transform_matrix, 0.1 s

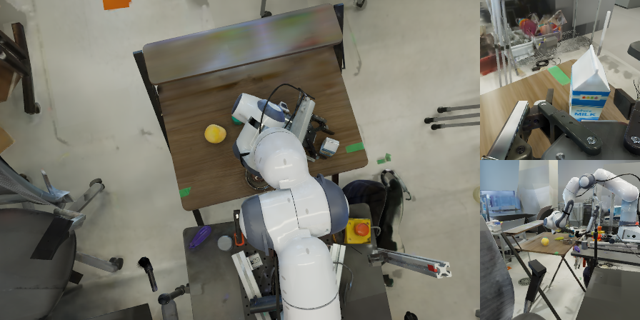R 535 -168 45, -38 -82 -42, -91 42 1, 81. Camera 283 130 1367, 18 -1 -98, -10 -100 -1
matrix: -0.169 -0.909 -0.380 0.535 -0.386 0.416 -0.823 -0.168 0.907 0.008 -0.422 0.045; gripper: 0.081

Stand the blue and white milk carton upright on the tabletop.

matrix: -0.168 -0.908 -0.383 0.544 -0.385 0.418 -0.823 -0.147 0.907 0.009 -0.420 0.061
